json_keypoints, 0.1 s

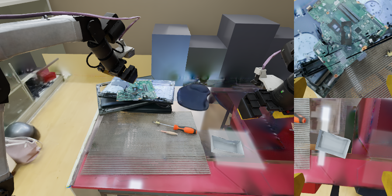R 263 -352 202, 31 6 -95, 17 -98 -1, 93. L 421 105 213, 43 -22 -87, -46 -89 0, 94. Camera -110 -54 525, 79 9 -61, 11 -99 0
{"right": {"points": [225.7, -359.6, 315.7, 253.5, -296.3, 202.4, 273.0, -408.0, 201.5]}, "left": {"points": [368.8, 131.2, 318.4, 394.6, 53.9, 213.5, 446.6, 155.2, 213.5]}}

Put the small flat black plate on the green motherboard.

{"right": {"points": [225.6, -359.6, 315.7, 253.3, -295.8, 202.4, 273.1, -408.5, 201.5]}, "left": {"points": [369.0, 130.0, 315.8, 394.1, 52.5, 210.7, 446.3, 154.3, 210.4]}}
